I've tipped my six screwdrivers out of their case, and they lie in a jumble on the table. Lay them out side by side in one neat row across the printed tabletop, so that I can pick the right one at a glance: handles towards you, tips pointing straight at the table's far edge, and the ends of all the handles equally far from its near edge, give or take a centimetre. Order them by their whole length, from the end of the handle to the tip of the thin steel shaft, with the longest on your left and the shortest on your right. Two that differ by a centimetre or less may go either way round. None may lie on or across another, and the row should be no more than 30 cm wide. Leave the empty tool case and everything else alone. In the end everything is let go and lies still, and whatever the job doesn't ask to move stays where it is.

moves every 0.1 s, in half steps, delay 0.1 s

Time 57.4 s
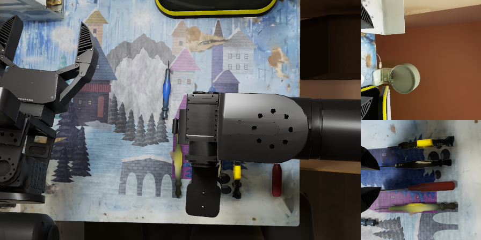C584 R488704248499600499400499506026e572624238 L435656295513525596599499487095e427652152

R449502544
R454500541500502500500
R461500536
R469502527
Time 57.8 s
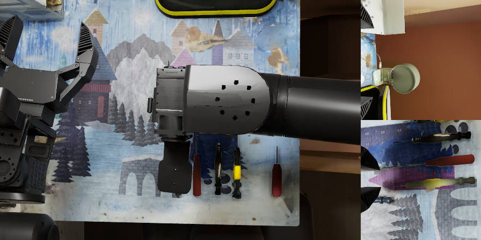C584 R477704258498600500400498508026e561623242 L435656295513525596599499487095e427652152

R483500515
R485500514
R483500513
R481500513500502500500
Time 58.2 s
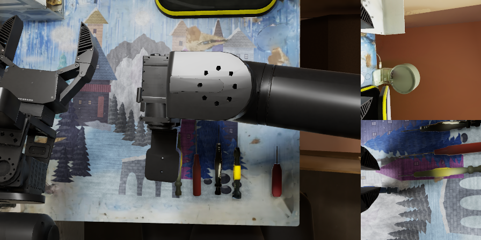C584 R473705261498600500400498508026e556622243 L435656295513525596599499487095e427652152

R486502512
R486500510
R488500510
R486500510
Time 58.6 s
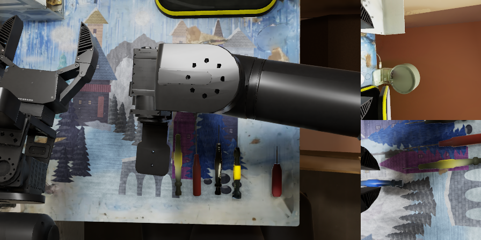C584 R471705264499600500400499509026e552622243 L435656295513525596599499487095e427652152

R488500508
R493500503
hold
hold
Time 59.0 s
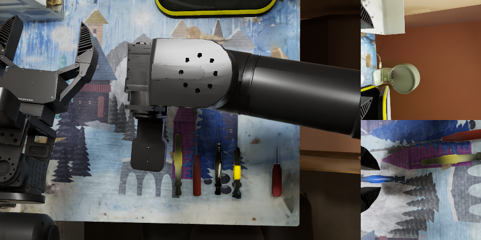C584 R469705265499600500400499509026e550621244 L435656295513525596599499487095e427652152

hold
R498506500
R498512500
R500512498
R501514496
R501518496
